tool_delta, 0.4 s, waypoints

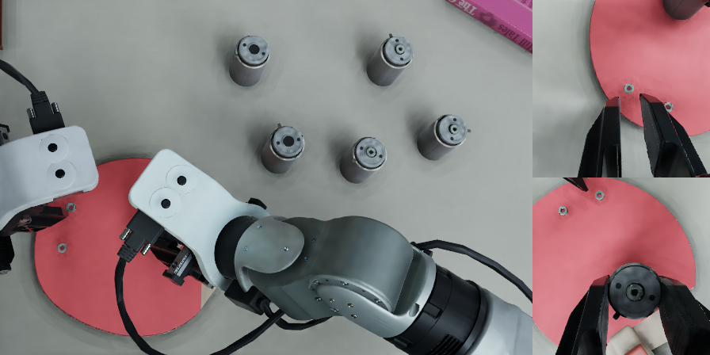R 31 685 132, -49 82 31, 53 -1 85, 31. L -60 696 150, 48 86 15, 30 -1 -95, 13. Camera 733, 16 96 25, 99 -16 0

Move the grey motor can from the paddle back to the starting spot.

R508499490501499500494 L497499502501499500499
